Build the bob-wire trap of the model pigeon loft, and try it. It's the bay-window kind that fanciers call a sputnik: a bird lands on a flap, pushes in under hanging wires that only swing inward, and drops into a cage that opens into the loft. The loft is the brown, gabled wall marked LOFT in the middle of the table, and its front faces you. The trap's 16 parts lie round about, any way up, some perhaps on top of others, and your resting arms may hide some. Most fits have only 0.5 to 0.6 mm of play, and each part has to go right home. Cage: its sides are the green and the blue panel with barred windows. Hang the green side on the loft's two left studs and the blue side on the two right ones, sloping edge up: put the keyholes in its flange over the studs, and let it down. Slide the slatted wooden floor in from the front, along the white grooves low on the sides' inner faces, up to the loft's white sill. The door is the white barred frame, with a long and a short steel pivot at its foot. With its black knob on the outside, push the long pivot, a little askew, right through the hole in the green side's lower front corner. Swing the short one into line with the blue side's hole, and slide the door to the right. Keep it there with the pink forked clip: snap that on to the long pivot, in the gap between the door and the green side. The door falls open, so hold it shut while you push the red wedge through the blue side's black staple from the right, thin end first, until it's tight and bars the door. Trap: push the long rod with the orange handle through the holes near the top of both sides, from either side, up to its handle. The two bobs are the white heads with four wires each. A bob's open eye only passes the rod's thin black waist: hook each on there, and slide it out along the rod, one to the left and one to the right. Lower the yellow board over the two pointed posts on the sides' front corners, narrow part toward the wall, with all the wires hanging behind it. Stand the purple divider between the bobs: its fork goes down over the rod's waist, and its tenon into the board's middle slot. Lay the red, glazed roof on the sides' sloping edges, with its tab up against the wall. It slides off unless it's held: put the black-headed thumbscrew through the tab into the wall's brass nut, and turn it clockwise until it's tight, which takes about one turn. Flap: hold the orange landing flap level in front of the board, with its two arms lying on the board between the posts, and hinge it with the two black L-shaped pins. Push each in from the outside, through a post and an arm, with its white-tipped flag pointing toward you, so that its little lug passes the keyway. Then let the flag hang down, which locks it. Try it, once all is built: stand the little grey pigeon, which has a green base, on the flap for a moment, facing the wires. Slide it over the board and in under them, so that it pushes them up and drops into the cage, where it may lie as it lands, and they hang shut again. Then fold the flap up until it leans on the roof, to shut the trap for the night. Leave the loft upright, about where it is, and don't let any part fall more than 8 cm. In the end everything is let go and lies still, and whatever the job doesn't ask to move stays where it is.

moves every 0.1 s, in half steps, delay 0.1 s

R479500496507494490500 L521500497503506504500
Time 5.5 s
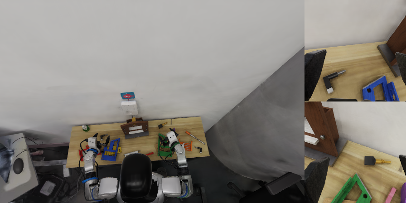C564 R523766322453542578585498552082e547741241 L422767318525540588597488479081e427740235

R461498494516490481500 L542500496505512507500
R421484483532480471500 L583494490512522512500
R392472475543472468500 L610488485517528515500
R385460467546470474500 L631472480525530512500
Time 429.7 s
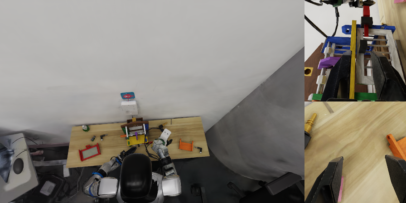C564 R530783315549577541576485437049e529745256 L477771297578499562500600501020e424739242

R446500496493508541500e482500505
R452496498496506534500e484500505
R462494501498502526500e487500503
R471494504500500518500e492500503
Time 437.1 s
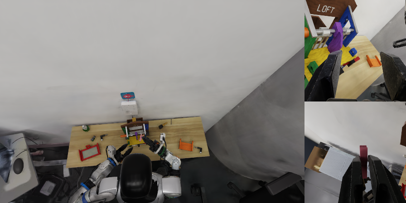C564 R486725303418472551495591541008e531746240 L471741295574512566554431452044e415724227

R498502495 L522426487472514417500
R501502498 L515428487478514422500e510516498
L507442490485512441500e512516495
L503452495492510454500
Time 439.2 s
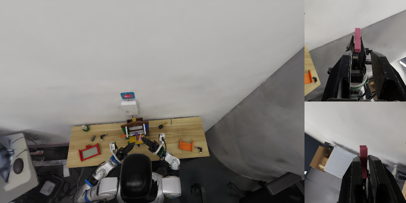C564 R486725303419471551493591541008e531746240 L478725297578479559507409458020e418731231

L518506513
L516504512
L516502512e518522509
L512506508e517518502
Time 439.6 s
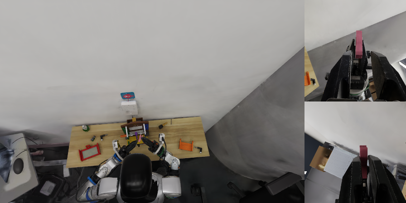C564 R486725303419471551493591541008e531746240 L482725300578479560506409460020e420735234

L512506508
L511504510
L513500511
L514504507
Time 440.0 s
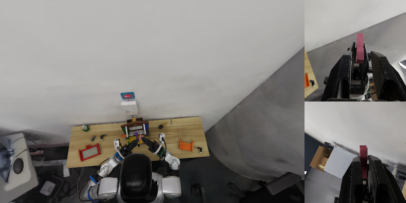C564 R486725303419471551493591541008e531746240 L483725301578480560507409460020e422737235

L509506504
L505506503
L504506502499500502480
L504504500499500502480
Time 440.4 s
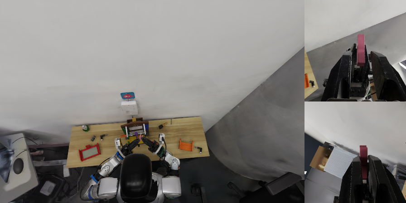C564 R486725303419471551493591541008e531746240 L484725302578481560508409460008e423738236

L503502499501500503491
L503502499501500503493
L503502499501500503493
L503502499499502502493
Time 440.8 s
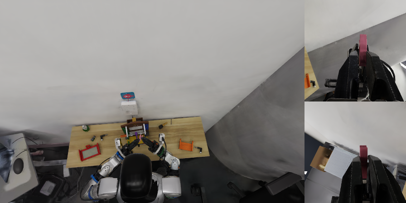C564 R486725303419471551493591541008e531746240 L484725302578481560508409460008e423738236

hold
hold
hold
hold
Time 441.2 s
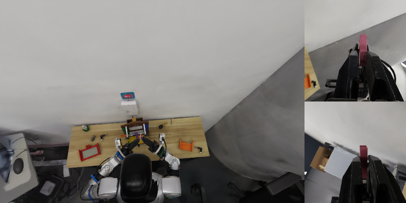C564 R486725303419471551493591541009e531746240 L484725302578481560509409460008e423738237

R498502499501500498514
R498502499501500498512
R498500499500500500509
L496496503
L496496503
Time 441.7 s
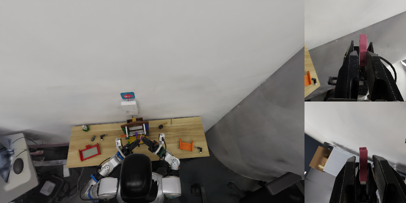C564 R486725303419471551493591540019e531746240 L484726301579482559509408461008e423738237

L498496504
R512502495
R519506489
R522506487
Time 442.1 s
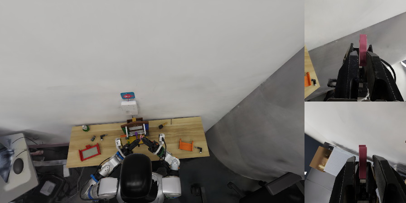C564 R486726302419472551493591540019e531746239 L484726301578482559509409460008e423738237

R521502490
R517500493
R517500493
R517502493
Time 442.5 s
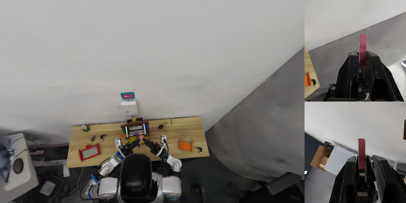C564 R489727300419471551493591540019e533746237 L484726302578482559509409460008e423738237

R518502491
R516502495
R511500496
R507500499
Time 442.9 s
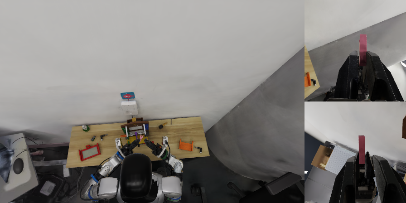C564 R491727299419471550492591540019e534745235 L484725302578482559509409460008e423738237

R506500501
R506500501
R504500502
R504500502
R504500502
hold
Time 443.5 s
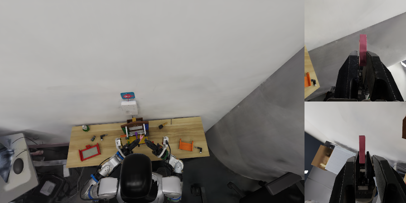C564 R491727299419471551492591540019e534745235 L484725302578482559509409460008e423738237

hold
hold
hold
R503526499488500496540 L496514494498498513493
R504554500477502493540 L495530487498498526493
